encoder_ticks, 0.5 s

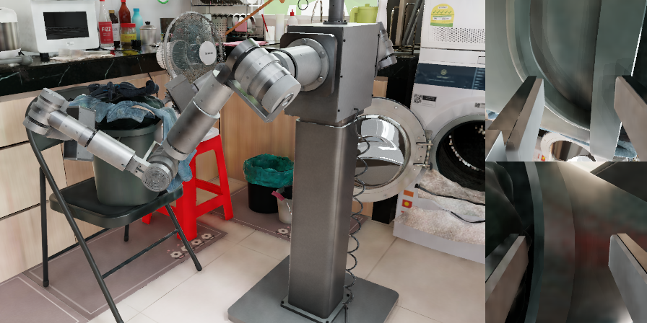R joints 153 -102 -110 -51 46 61 34, 652 113 683, 46 74 -49, 6 -57 -82, 38. L joints -125 -77 60 -87 -69 114 -32, 556 445 676, 35 -85 -39, 20 -33 92, 33. Camera -548 1217 1064, 55 -76 -34, -81 -59 0
3789,885,801,1472,2574,2743,2439,38,621,1176,2735,1054,1263,3340,1684,33

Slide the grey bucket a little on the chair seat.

3804,879,775,1494,2587,2728,2450,38,633,1163,2734,1033,1273,3333,1678,33
